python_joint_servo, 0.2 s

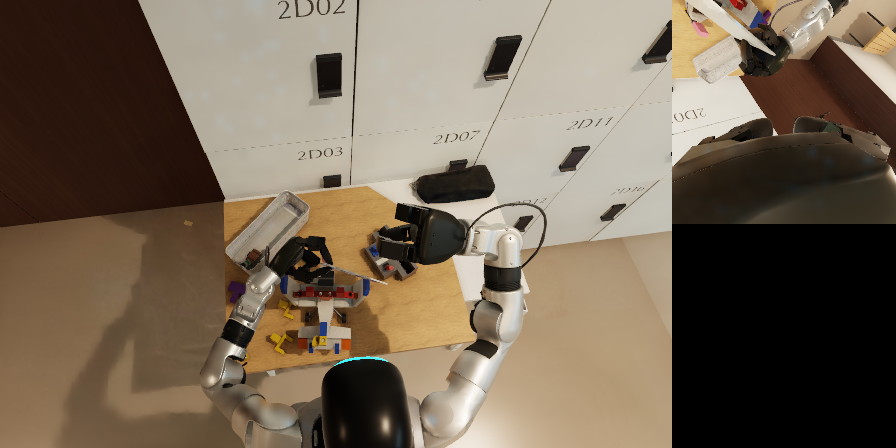R joints -86 -57 30 41 -26 -77 -24, 285 -58 455, 30 76 -58, -54 63 55, 17, tips -28 71 129, -27 95 124, -56 43 54. L joints -40 45 -35 9 -48 -2 -17, 319 29 265, -37 -93 -5, 87 -37 33, 2, tips 5 81 126, 1 87 128, 43 42 58. Camera -32 39 1115, 47 -3 -88, -7 -100 0
right.servo_j([-1.504, -1.003, 0.521, 0.717, -0.462, -1.348, -0.414])
right.gripper.move(0.017)
right.move_thumb(-0.028, 0.071, 0.129)
right.move_index(-0.027, 0.095, 0.124)
right.move_middle(-0.056, 0.043, 0.054)
left.servo_j([-0.703, 0.779, -0.603, 0.158, -0.835, -0.037, -0.295])
left.gripper.move(0.002)
left.move_thumb(0.005, 0.081, 0.126)
left.move_index(0.001, 0.087, 0.128)
left.move_middle(0.043, 0.042, 0.058)

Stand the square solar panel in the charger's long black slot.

right.servo_j([-1.516, -1.028, 0.710, 0.765, -0.056, -1.270, -0.223])
right.gripper.move(0.023)
right.move_thumb(-0.028, 0.072, 0.129)
right.move_index(-0.027, 0.094, 0.124)
left.servo_j([-0.600, 0.775, -0.571, 0.092, -0.714, -0.191, -0.116])
left.gripper.move(0.000)
left.move_thumb(0.005, 0.080, 0.126)
left.move_index(0.001, 0.088, 0.128)
